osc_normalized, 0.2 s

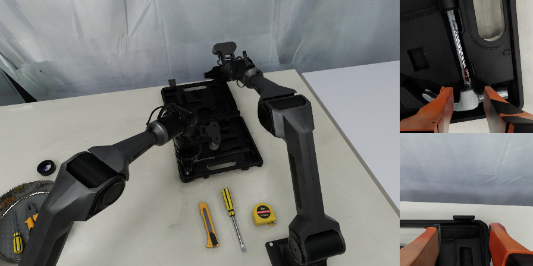R 652 -273 95, 74 1 -67, 2 -100 0, 47. L 334 -86 45, 0 -5 -100, -99 16 0, 32. Camera -92 -15 717, 60 -15 -78, -21 -98 2

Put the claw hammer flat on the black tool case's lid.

[0.066, 0.010, -0.088, 0.000, -0.018, 0.000, 0.03, 0.002, 0.000, -0.012, 0.000, 0.000, 0.000, 0.38]
